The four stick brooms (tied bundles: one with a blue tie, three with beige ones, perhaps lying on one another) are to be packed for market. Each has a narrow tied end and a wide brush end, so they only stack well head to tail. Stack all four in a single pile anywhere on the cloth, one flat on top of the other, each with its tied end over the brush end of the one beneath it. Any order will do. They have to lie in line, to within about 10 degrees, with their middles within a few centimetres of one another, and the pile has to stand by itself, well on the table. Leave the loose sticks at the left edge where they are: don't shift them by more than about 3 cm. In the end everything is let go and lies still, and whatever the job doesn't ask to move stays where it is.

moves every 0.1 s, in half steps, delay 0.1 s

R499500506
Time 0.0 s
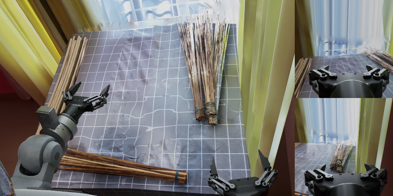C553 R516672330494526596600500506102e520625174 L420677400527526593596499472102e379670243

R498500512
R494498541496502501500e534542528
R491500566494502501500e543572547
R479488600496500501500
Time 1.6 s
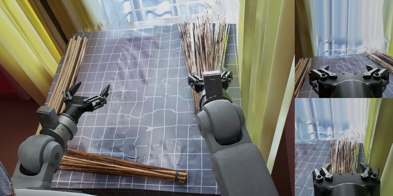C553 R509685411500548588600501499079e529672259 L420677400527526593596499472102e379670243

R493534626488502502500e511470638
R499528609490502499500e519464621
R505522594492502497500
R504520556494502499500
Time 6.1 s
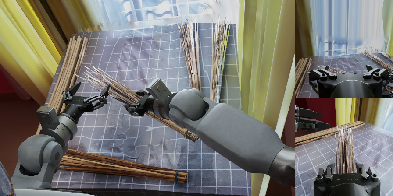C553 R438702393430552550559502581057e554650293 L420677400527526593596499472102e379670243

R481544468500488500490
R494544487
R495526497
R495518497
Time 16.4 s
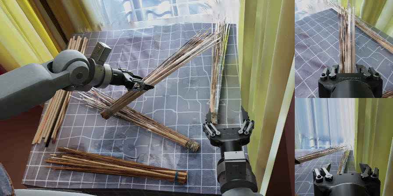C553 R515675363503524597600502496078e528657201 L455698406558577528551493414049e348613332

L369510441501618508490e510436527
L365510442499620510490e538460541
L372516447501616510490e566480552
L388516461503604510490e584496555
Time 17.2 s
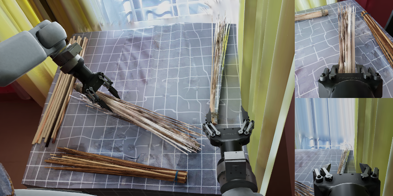C553 R515675363503524597600502496078e528657201 L428704393549579464445496416049e364607343

L494518503
L498514500e509490507
L500508502e509484507
L496504503
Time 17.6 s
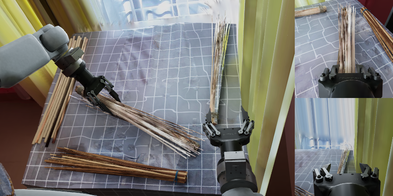C553 R515675363503524597600502496078e528657201 L427707393549579464446495416049e366608344

L497500505
hold
hold
hold
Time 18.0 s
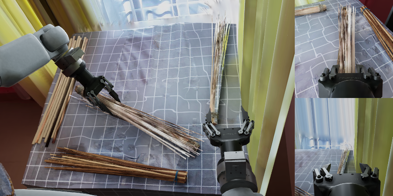C553 R515675363503524597600502496078e528657201 L427707393549579464446496416049e367607345

hold
L500498500500500500524
L500498500500500500524
L500498500500500500521
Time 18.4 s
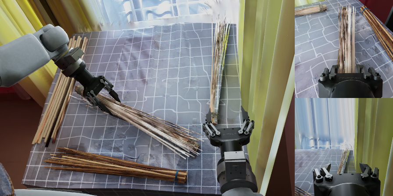C553 R515675363503524597600502496078e528657201 L427707394549579464446496416065e367607345

L502500500500500500508
hold
hold
hold
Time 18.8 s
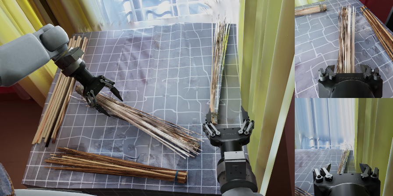C553 R515675363503524597600502496078e528657202 L427707393549579464446496416072e366606345

hold
R501500504 L500484500
R501500510 L500468500
R501502534494502501500 L500444498
R502506556490504499500 L501434494
R504504584492504501500e505552596 L503444475506498503500
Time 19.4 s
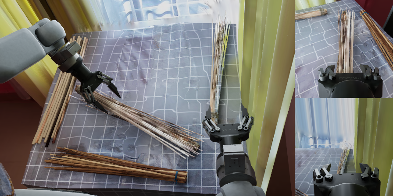C553 R515675369504528596600501495078e528661210 L426698393549579464446495416072e361600343

R505512598490506501500e510552616 L502460455509494509500e429434469
R506522604488506500500 L501482419510492515500e419436457
R501528607488504502500 L505494402513490518500
R503538607486506502500 L505500388511490521500
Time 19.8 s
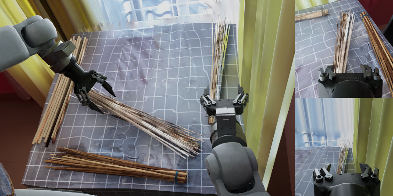C553 R516679389507535593600501491078e528670232 L425693383543587477456498410072e347590336

R505544606486506502500e512516628 L509498390511490521500
R503548607486506502500e521504626 L509498392511490521500
R509550606486504498500 L506500394511490521500
R504550604486504502500 L506508394511490521500e474504475
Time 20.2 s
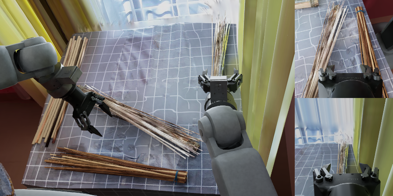C553 R518687410511544589599501487078e528673256 L425693364530595489466499406072e338585328

R502548605486506504500 L504516396509488523500e486510486
R502544589486506502500e509476606 L505520404507488519500
R500538575488504502500e523472592 L507520418506492515500
R506528546494502497500 L491518453506496515500
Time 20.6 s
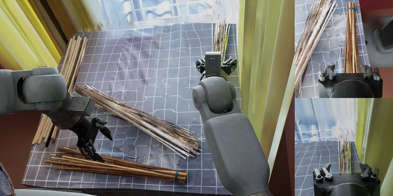C553 R518695429513552585599503483078e527670275 L427696346518598497476501403072e340579329

R505522524 L488516473503500510500e546448524
R499516506e516492512 L495508491
R498506502e517492508 L497502496
hold
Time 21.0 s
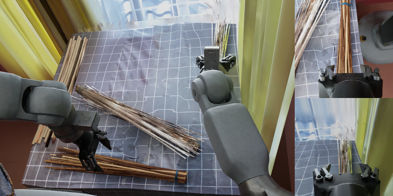C553 R518697431514552584598502483078e529668281 L425698342513599499476502403072e347568333

hold
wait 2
R501516508
R502528516
R504544526e518482530
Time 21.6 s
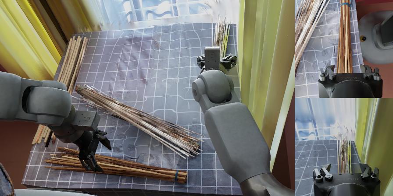C553 R519700433514552584598502482078e530667283 L425698342513599498476502403072e347568333

R503552534e522478539
R512552531
R509552523
R502538512
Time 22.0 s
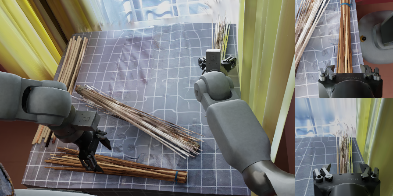C553 R520709439514552584598502482078e532664288 L425698342513599498476502403072e347568333

R496526503
R496512501498500500460e517490508
R496506501498498500460e521488509
R502498502502498498460
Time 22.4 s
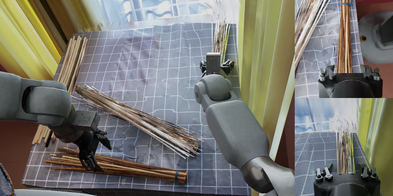C553 R519713440514553584598502483051e533663290 L425698342513599499476502403072e347568333

R502500500500500500460
R498502498500500500460
R498502498500500500460
R498500500500500500460
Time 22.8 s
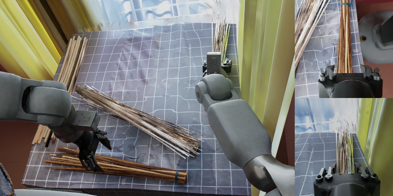C553 R520713440514553584598502483048e534662290 L425698342513599499476502403072e347568333

hold
R498482500
R500464500
R498434502
R500416502
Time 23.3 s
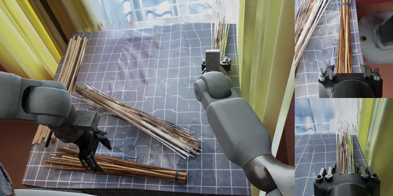C553 R520707439514554583598501483048e535662290 L425698342513599499476502403072e347568333

R470416500e521488509
R445422497e514486514
R393452486504484499490
R362476479504474499490
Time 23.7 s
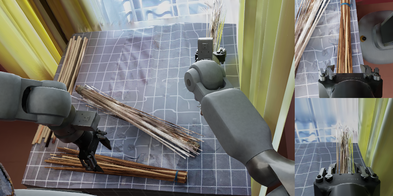C553 R510694438512553584599502485048e538661291 L425698342513599499476502403072e347568333

R347496462500460500490
R348498454500450502490e542484498
R367496446502446500490e563472499
R375494441504444497490
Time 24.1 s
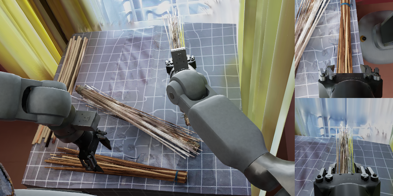C553 R479695429483553583598503518048e541659291 L425698342513599499476502403072e347568333

R380492432504446499490
R385494425504446499490
R392494416504446499490
R397494411502446500490
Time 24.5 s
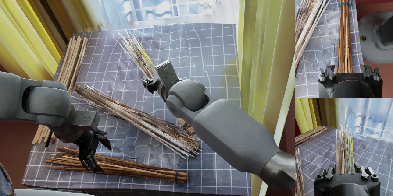C553 R455694413452551571584502555048e550654292 L425698342513599499476502403072e347568333

R406496406502448502490e535462519
R414498403502448502490e529464520
R440510419502460500490
R460516443502472500490
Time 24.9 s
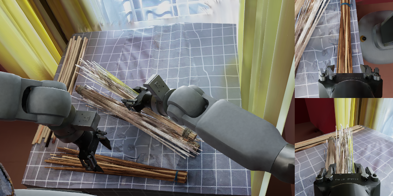C553 R437695394430550551560502580048e555649294 L425698342513599499476502403072e347568333

R482520470500486500490
R497522494
R500518502
R498516498
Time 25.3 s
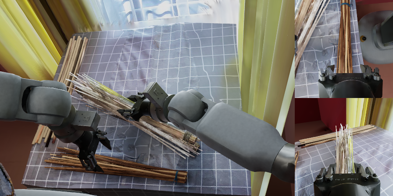C553 R435699391427550547555502584048e555648295 L425698342513599499476502403072e347568333

R498510498
R500506500
hold
hold
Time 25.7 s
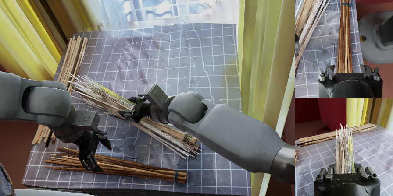C553 R435700391427550547555502584048e554650294 L425698342513599499476502403072e347568333

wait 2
Re488522484
Re473542465
Re464550457
Re459550455
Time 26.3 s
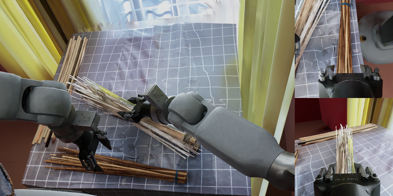C553 R434700390426550546554502584048e551654290 L425698342513599499476502403072e347568333

Re453552452
R506502501e445554449
R508504501e438552446
R508506501e432552447
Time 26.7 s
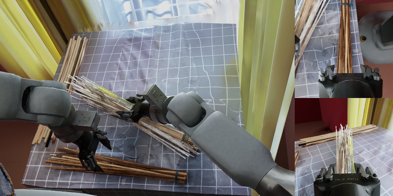C553 R434699390426549546554502584048e543662283 L425698342513599499476502403072e347568333

R508506501e426548448
R510508501e422544448
R512510500e418540451
R512510498e421534456
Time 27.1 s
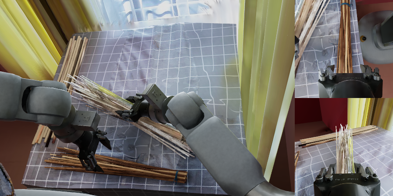C553 R434699391426549546554501584048e534668277 L425698342513599499476502403072e347568333

R510512497
R510510497
R508508497
R504506499
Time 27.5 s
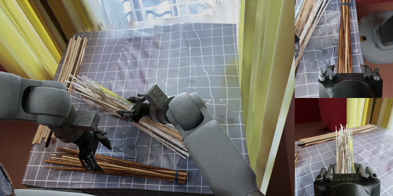C553 R435700391427549547554502584048e528671274 L425698342513599499476502403072e347568333

R502504500
R502504500
R504504499
hold
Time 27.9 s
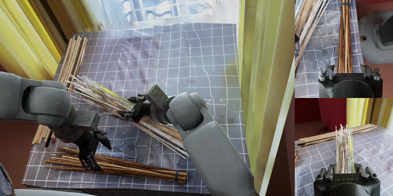C553 R435700390427550546554502584048e526671273 L425698342513599499476502403072e347568333

hold
hold
hold
R500502500500500500525
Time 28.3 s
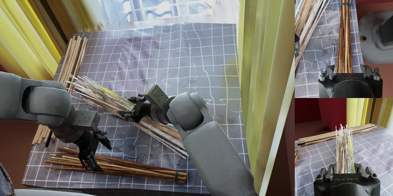C553 R435700391427550546554502584048e526671273 L425698342513599499476502403072e347568333

R500502500500500500525
R500500500500500500522
R500500500500500500507
hold
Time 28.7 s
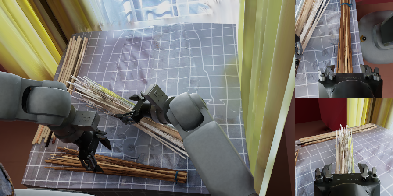C553 R435700391427550546555502584072e525671273 L425698342513599499476502403072e347568334

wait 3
R500486500 L502514502
R500472500 L502528502
R506442501502502500500 L505544503e538502527
R514422502e536488513 L505552509e549500534
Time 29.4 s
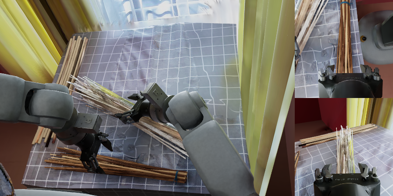C553 R435696390427551546555503583072e527671271 L426703342514599498476502403072e350570336

R562408497506518503500e553494473 L499552508
R608408491509532505500 L499550506
R651424465509546509500 L501536504e539500523
R676430456514554512500 L499524504e543484520
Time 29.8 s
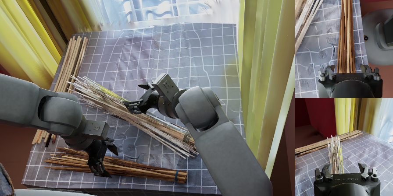C553 R455679389437545563572501570072e533670258 L427713343514599498476501403072e357571340

R680462433514558510500e505488305 L495510507500500502460
R673478426515560508500e489470304 L494506503500498502460
R661496405515558506500 L501502504500500500460e529478508
R655498396515558506500 L500500500500500500460e538470511
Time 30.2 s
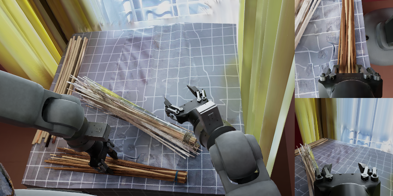C553 R491673375468532589594500534072e530666222 L427714343514599498477502403038e362569343

R631502395511554505500 L496500501500500502463
R610504402508548503500 L496502501500500502463
R566502434506528503500e498442426 L502502500500500500463
R533504463502514502500e532462465 Le540472509
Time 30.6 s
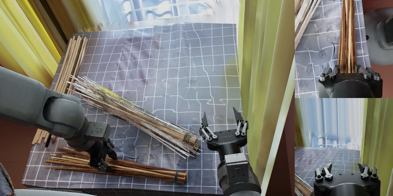C553 R514674357498525597600502502072e520655196 L426714344513599499476502403038e365566344

R508498487 Le538472509
R495498497
R496496501 L496500501
R498496500 L496500501
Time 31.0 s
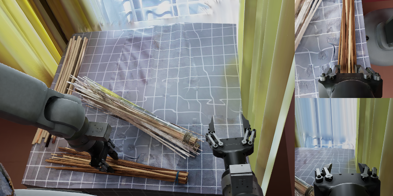C553 R515674355500525597600501500072e523651193 L427714344514599499476502403038e368564344

R498496500 L496500501
R498496500 L496500501
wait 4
L496482501
L496464501
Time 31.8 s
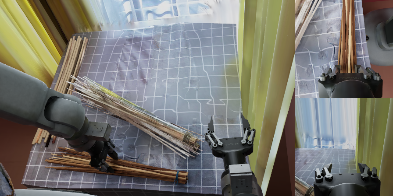C553 R514673355500524597600501500072e523651193 L426713343513599498477501403038e368561343

L504430501
L506410499e497416464
L508404511500504498490e504408457
L504406518500510498490
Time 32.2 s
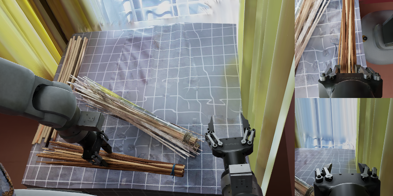C553 R514673355500524597600501500072e523651193 L426697344513599497476501403038e368550338

L503434536502532498490
L504458546502552498490
L501480554502572500490
L504490560502586500490
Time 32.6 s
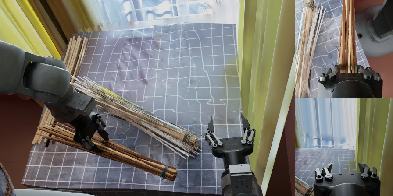C553 R514673355500524597600501500072e523651193 L427688351512599492442501418038e372541335

L504498556502590500490
L506498556502590498490e527520522
L509496553500590500490e519526522
L515496552500590498490
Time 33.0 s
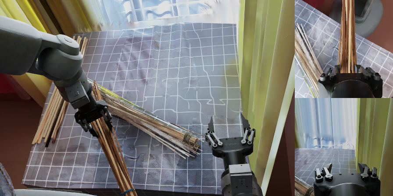C553 R514673355500524597600501500072e523651193 L427688362504599486404501473038e379543338

L517494550500592498490
L514494546500592498490
L520496544500592498490e513532518
L522496539498590500490e640456491
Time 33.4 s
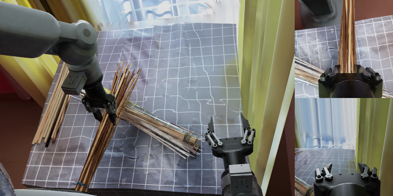C553 R514673355500524597600501500072e523651193 L430688371495599486409501542038e387546341

L523496537498590500490
L506488544501606506490e623458481
L500488544499610506490e558490494
L511490537497612505490e530502500
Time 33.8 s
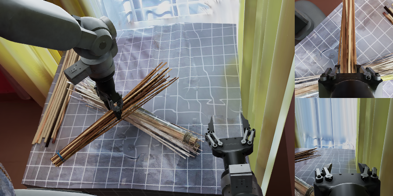C553 R514673355500524597600501500072e523651193 L435688378488599492448501585038e403543341

L519494536499614504490
L525494533499614504490
L524502527499606504490
L520508528500590502490e493512507
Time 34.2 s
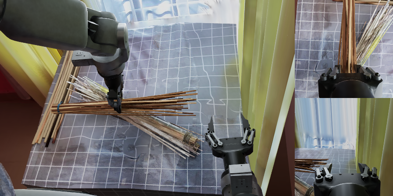C553 R514673355500524597600501500072e523651193 L440689383484599502524501597038e408544341

L513520520500564502490e470528518
L515530508498542500490
L512526502500522500490
L505516505502506500490e474526516
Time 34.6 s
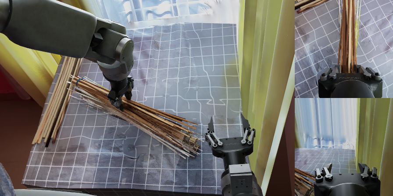C553 R514673355500524597600501500072e523651193 L442694385485599508556502583038e406548343

L499506504e469520512
L504500499
L506496503
L503496504
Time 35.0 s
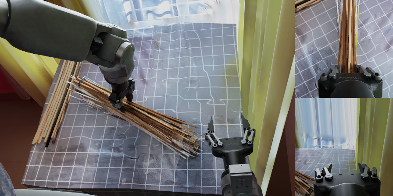C553 R514673355500524597600501500072e523651193 L442696385486599508556502583038e403550345

L503496504
L502496502
L502496502
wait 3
L500504500
L500510500
L500514500e472528514
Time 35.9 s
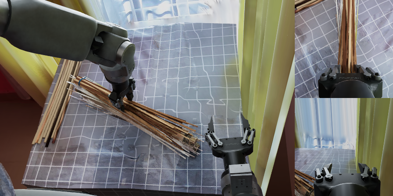C553 R514673355500524597600501500072e523651193 L442696386485599509556501583038e403551345

L498516498e462534515
L502516498
L502514498
L500512500e479526509
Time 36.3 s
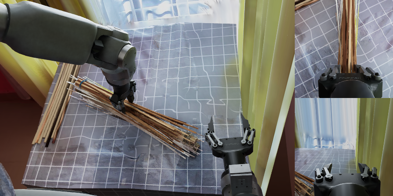C553 R514673355500524597600501500072e523651193 L442698386485599508556501583038e398556347

L500514500e473530512
L500500500
L500500500
hold
